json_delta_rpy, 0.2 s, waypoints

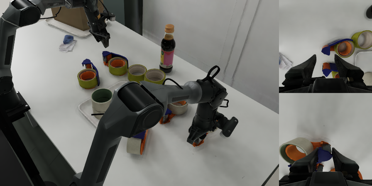R 414 -339 76, 8 4 -100, -98 -18 -8, 40. L 469 296 124, 21 -1 -98, -6 -100 -1, 58. Camera -74 -582 749, 48 54 -69, 75 -66 0

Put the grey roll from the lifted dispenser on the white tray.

{"right": {"position": {"x": 0.6, "y": 0.4, "z": 13.9}, "rotation": {"roll": 0.2, "pitch": -0.7, "yaw": -0.1}, "grip": 0.00}, "left": {"position": {"x": 0.6, "y": -0.5, "z": 0.1}, "rotation": {"roll": 0.1, "pitch": 0.0, "yaw": -0.1}}}
